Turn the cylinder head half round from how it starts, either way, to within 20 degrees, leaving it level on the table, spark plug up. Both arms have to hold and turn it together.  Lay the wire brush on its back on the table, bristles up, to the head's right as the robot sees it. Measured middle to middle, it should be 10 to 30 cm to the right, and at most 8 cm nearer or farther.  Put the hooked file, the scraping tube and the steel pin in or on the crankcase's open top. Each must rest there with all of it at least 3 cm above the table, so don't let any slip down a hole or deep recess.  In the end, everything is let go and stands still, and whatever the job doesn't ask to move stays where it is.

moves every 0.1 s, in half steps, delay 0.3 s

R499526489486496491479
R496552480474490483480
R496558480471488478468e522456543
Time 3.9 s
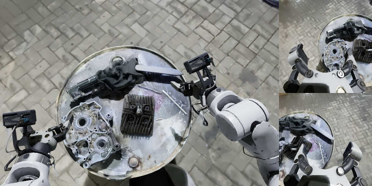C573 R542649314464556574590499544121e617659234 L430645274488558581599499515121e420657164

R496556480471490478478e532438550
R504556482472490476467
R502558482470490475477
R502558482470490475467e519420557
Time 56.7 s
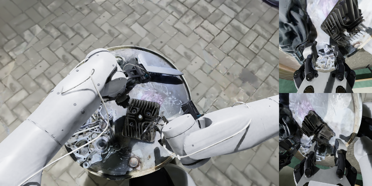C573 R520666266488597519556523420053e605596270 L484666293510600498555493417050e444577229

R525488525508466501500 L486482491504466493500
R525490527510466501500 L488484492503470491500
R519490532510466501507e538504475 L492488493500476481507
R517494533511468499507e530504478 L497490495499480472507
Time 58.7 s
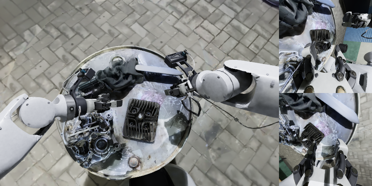C573 R532662306460589522583525549060e620578256 L480655288579556527561423482057e406589203

R507504549511468497500 L506494496496482467500e493506489
R507504549511468497500e488516517 L504496495495482469500
R504506546511466497500e486520518 L504496495497482470500
R500504544513466498500 L504498493496482467500
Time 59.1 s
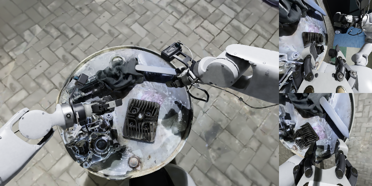C573 R532662315456588520568518571060e617578258 L482653288586536537542410490057e403594199

R498506539513466498500 L506494496496482467500e500506500
R492506537513464498500 L506494496496482467500e504498508
R476518541511466497500 L506498494497484472500
R465526541511470499500 L506498496496484473500
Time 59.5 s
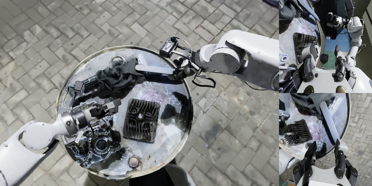C573 R533663324453587515547510588060e613580262 L483651287586515549520402495057e401597197

R473522525507482498500 L504502495495490482500
R475520513504488499500 L503500497498494487500e508494513
R468518506504488499500e478522516 L500496500499494489500e510488516
R470518503503490499500 L503502497498496493500
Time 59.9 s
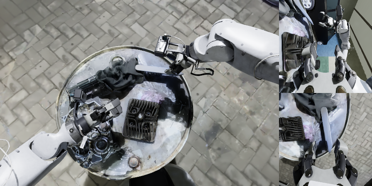C573 R529667331451587512528503596060e605583267 L484650286582502557503400498057e402599198

R475514500502492501500 L503498499501494492500
R480512504502494501500 L503500499498496493500
R482510503502494501500 L503500497497498495500
R485508501 L502498501499498496500
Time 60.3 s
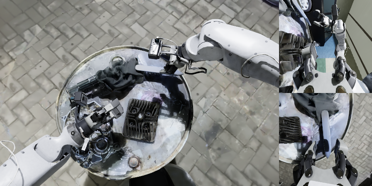C573 R523671332451586510521500598060e601586270 L484649287579495561496400498057e402599199

R487506502502496501500 L500500500499498496500e505496510
R487504502 L500500500499496496500e505496510
R487504502502496501500 L502500501501498496500
R489504501
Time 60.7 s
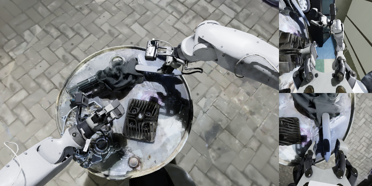C573 R521673332451586510518500598060e598588271 L485649286579493562492400499057e402599200

R494502500
R496500501
R496498501
R496498501
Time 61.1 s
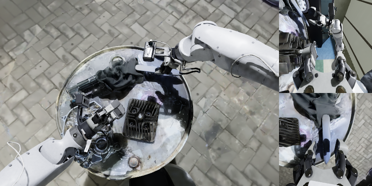C573 R519674332450586509517499599060e597588271 L485649286578492562491400498057e403599201

hold
hold
hold
hold
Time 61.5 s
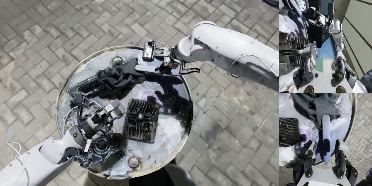C573 R519674332450586509517499599060e597588272 L485649286578491562491400498057e403599201

hold
R499524502500496500496
R497548503498492499500
R500556500
R501548498
R501530498
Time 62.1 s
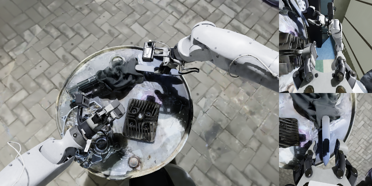C573 R518676333450586509515499599058e596590272 L485649286578491562490400498057e403599201

R503520499
R502508501500500500460
R503504499501500498460
R502502501501500498460
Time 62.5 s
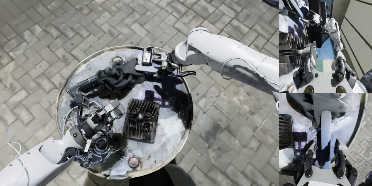C573 R518684333450586507513500599057e593594273 L485649286578491562490400498057e403599201

R503502499500500500468
R503502499500500500468e506506500
R503502499500500500468
R501488498 L503500503
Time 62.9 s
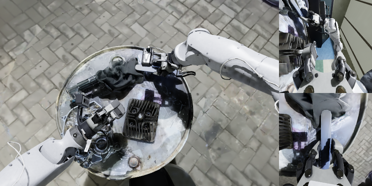C573 R518684333450586507513499599032e593595274 L485649286578491562490400498057e403599201

R501474498 L506500506
R498446499494508506490 L510500508
R496426501487514515490 L510500508
R494422504488514517490 L508502507
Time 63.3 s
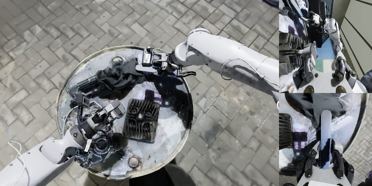C573 R518684333450587507513499599032e594594273 L485649286578492562490400498057e403600201

R491438501485516520490 L508500509
R485450493480520523490e530512493 L510500509
R488466492478522522490e531522495 L510500508
R490478492477520524490 L510502508
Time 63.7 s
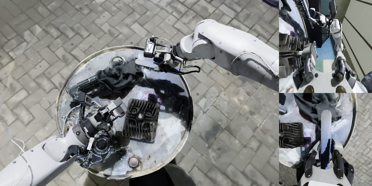C573 R517670332441581503523513596032e598592272 L487650288578491562490400498057e404600203

R492486493475520524490 L510500508
R493488496476522522490 L510500508
R491486495478522522490 L511502510
R490484491477522524490 L513502513
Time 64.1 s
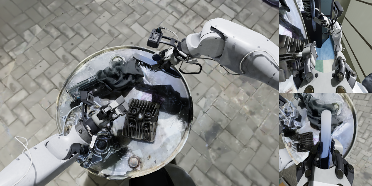C573 R514665330429570500533533588032e603595271 L489650289578491562490400498057e406601205

R489484490477522526490 L511502510
R488484492475522524490 L510500508
R489486490476522522490 L510500508e510494514
R489484490478520522490e529528488 L510500508e510494514
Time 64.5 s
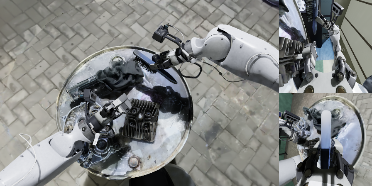C573 R512662329420560501539551577032e607598270 L491650291578491562490400498057e407601207

R489484490477520524490e530530487 L510500509
R488482492477522526490 L511500512
R489484490477522524490 L511500510
R489484488477522524490 L512502508
